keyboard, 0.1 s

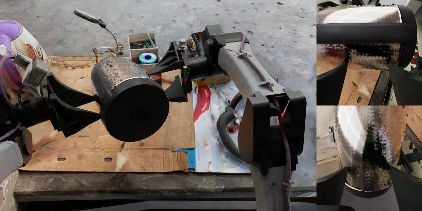R -9 492 417, -98 14 -13, 17 96 -22, 81. L -161 487 348, 91 -1 42, 39 -34 -86, 79. Camera 705, -1 81 58, 100 1 0

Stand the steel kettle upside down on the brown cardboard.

R> a1 f2 w1 k4 e1 l2 x2 L> r1 w3 k3 l2 x1
